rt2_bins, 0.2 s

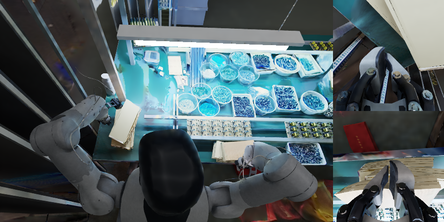R 204 -419 87, 0 0 -100, 6 100 0, 0. L 410 345 171, 18 3 -98, -67 -73 -14, 0. Camera -88 0 1198, 50 1 -87, 4 -100 2

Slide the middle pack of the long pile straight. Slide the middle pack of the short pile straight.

0 128 129 149 129 129 128 255 116 123 128 126 131 144 255
